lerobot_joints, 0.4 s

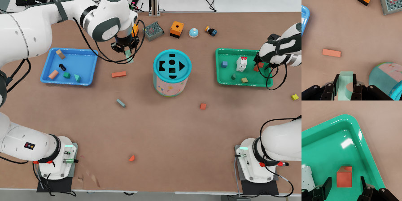R joints -8 15 -5 -139 1 160 13, 505 -645 57, 9 -5 -99, -44 -90 0, 60. L joints -17 8 -26 -113 9 123 -65, 464 144 256, 10 0 -100, 30 -95 3, 29. Camera -98 3 1024, 36 2 -93, 1 -100 -2
{"right_j1.pos": -8.2, "right_j2.pos": 14.6, "right_j3.pos": -4.7, "right_j4.pos": -138.9, "right_j5.pos": 1.3, "right_j6.pos": 159.7, "right_j7.pos": 12.9, "right_grip.pos": 67, "left_j1.pos": -17.2, "left_j2.pos": 8.3, "left_j3.pos": -25.9, "left_j4.pos": -112.5, "left_j5.pos": 9.4, "left_j6.pos": 123.1, "left_j7.pos": -65.2, "left_grip.pos": 33}

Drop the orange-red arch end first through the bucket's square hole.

{"right_j1.pos": -8.2, "right_j2.pos": 16.4, "right_j3.pos": -4.7, "right_j4.pos": -136.9, "right_j5.pos": 1.5, "right_j6.pos": 159.4, "right_j7.pos": 12.6, "right_grip.pos": 68, "left_j1.pos": -22.6, "left_j2.pos": 16.6, "left_j3.pos": -27.8, "left_j4.pos": -99.8, "left_j5.pos": 14.5, "left_j6.pos": 116.8, "left_j7.pos": -64.7, "left_grip.pos": 0}
